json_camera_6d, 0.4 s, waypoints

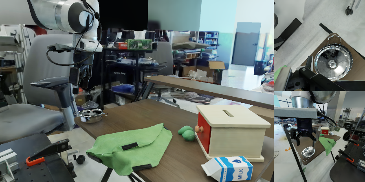R -226 1 721, -17 95 27, 11 -25 96, 90. Camera 309, 0 -97 -26
{"arm": {"position": [-0.226, 0.001, 0.721], "rotation": [-0.979, -0.192, 0.063, 0.112, -0.254, 0.961], "gripper": 0.090}}

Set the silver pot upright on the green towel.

{"arm": {"position": [-0.225, 0.003, 0.729], "rotation": [-0.978, -0.184, 0.093, 0.139, -0.254, 0.957], "gripper": 0.090}}
